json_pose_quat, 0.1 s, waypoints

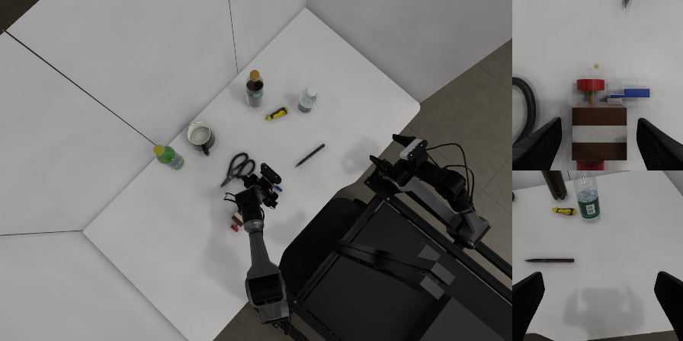R 101 -309 181, 85 -2 -53, -9 -99 -12, 100. L 299 33 43, -1 -33 -95, -100 -2 1, 69. Camera 245 132 1233, 10 -10 -99, -73 -69 0
{"right": {"position": [0.101, -0.309, 0.181], "rotation": [0.029, -0.872, 0.068, -0.483], "gripper": 0.100}, "left": {"position": [0.299, 0.033, 0.043], "rotation": [0.120, 0.704, -0.690, 0.113], "gripper": 0.069}}

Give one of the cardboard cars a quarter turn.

{"left": {"position": [0.298, 0.034, 0.041], "rotation": [0.120, 0.706, -0.689, 0.111], "gripper": 0.068}}
